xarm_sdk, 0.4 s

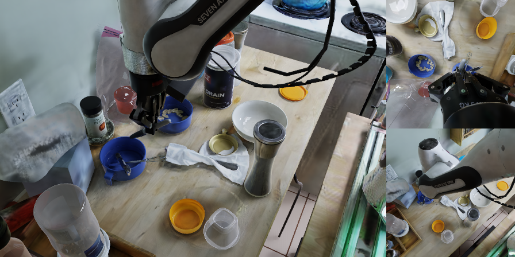R 522 184 125, 0 4 -100, -12 99 4, 11. Camera 163 650 713, 34 -62 -71, -87 -49 1
arm.set_servo_cartesian([521.8, 184.4, 124.9, 177.5, 0.4, -172.9])
arm.set_gripper_position(110)

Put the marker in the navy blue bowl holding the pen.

arm.set_servo_cartesian([535.9, 193.5, 128.1, 179.8, -0.3, -176.0])
arm.set_gripper_position(0)
